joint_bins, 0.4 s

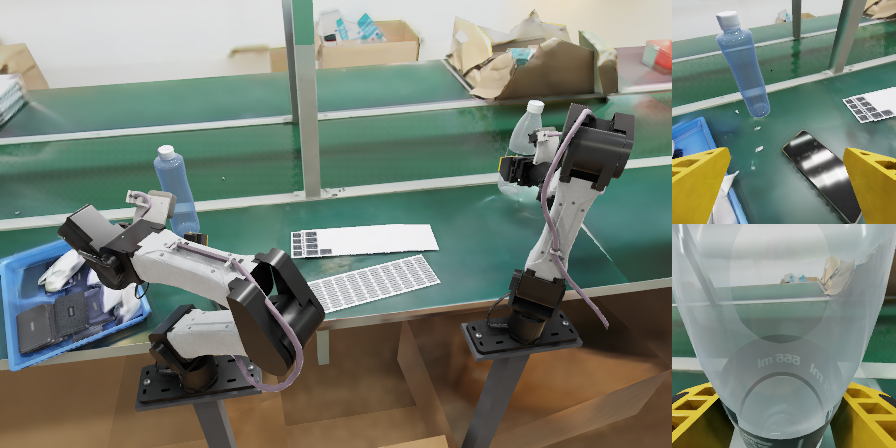R joints -36 96 31 50 -40 -7, 389 -447 141, 98 10 -19, 9 -99 -6, 63. L joints 52 33 26 -45 58 50, 203 334 172, 87 -26 -42, -30 -95 -4, 93. Camera -497 141 754, 76 -12 -64, -16 -99 0

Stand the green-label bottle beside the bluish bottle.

146 112 116 121 114 124 142 46 107 122 167 93 65 254
